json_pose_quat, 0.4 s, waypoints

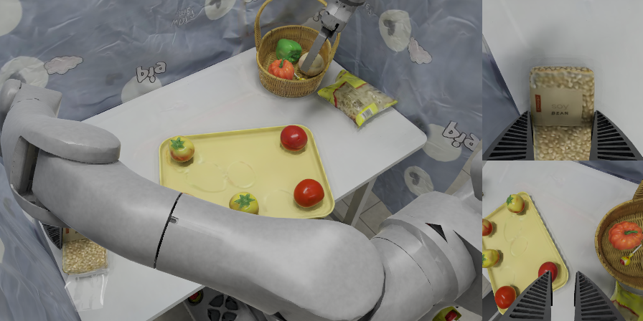R 549 -231 213, 8 35 -93, 54 -80 -25, 37. L 515 429 36, -8 3 -100, -35 -94 0, 94. Camera -46 379 906, 50 -34 -80, -56 -83 0
{"right": {"position": [0.549, -0.231, 0.213], "rotation": [0.161, -0.944, -0.272, -0.091], "gripper": 0.037}, "left": {"position": [0.515, 0.429, 0.036], "rotation": [0.007, -0.983, 0.178, 0.041], "gripper": 0.094}}

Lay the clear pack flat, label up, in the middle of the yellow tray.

{"right": {"rotation": [0.161, -0.944, -0.273, -0.091], "gripper": 0.038}, "left": {"position": [0.515, 0.428, 0.036], "rotation": [0.006, -0.983, 0.178, 0.042], "gripper": 0.082}}
